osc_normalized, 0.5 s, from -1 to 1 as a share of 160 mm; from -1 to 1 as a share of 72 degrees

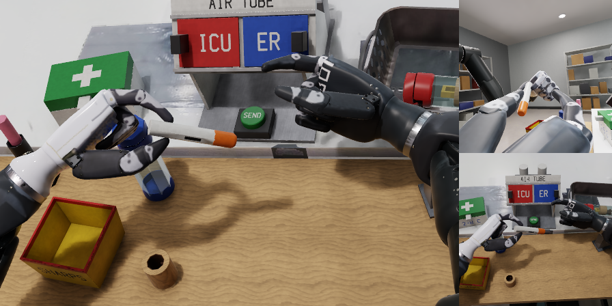R 504 -33 185, -38 81 45, 88 46 -9, 37, tips 8 91 166, 8 147 177, -5 102 119, -25 104 120, -43 106 119. L 434 70 182, 15 -94 -29, 86 -2 50, 13, tips -17 91 164, -17 133 174, -2 100 118, 18 103 120, 36 106 119. Camera 18 -210 693, 58 31 -76, 22 -95 -22

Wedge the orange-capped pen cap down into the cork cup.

[-0.002, 0.002, 0.000, -0.001, 0.000, 0.002, 0.10, 0.000, 0.000, 0.000, 0.000, 0.000, 0.000, 0.000, 0.000, 0.000, 0.000, 0.000, 0.000, 0.000, 0.000, 0.000, -0.300, 0.176, -0.333, 0.540, 0.038, -0.243, 1.00, 0.000, 0.000, 0.000, 0.000, 0.000, 0.000, 0.000, 0.000, 0.000, 0.000, 0.000, 0.000, 0.000, 0.000, 0.000]
